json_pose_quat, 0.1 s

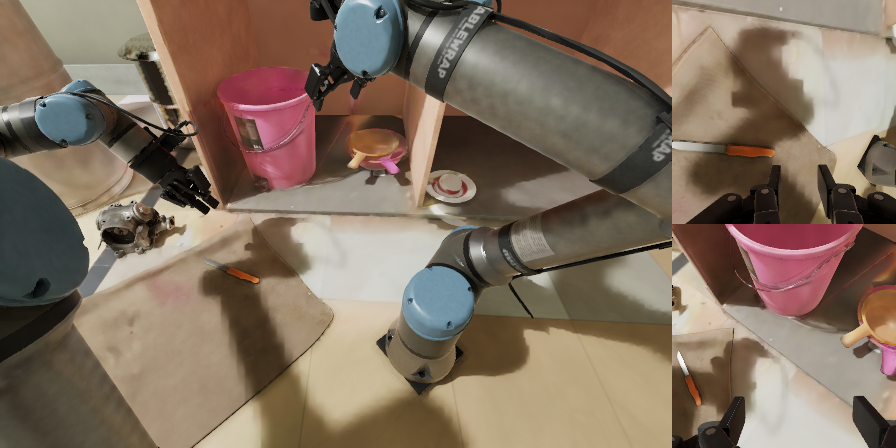R 385 -375 407, 47 -2 -88, -5 -100 -1, 87. L 493 -74 206, -40 -41 -82, -57 -59 58, 34. Camera -128 -12 692, 57 -39 -72, -59 -81 -3
{"right": {"position": [0.385, -0.375, 0.407], "rotation": [0.003, 0.970, -0.023, 0.242], "gripper": 0.087}, "left": {"position": [0.493, -0.074, 0.206], "rotation": [0.280, 0.884, -0.356, -0.114], "gripper": 0.034}}

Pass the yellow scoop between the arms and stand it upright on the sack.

{"right": {"position": [0.422, -0.391, 0.385], "rotation": [0.000, 0.974, -0.104, 0.203]}, "left": {"rotation": [0.280, 0.884, -0.356, -0.115]}}
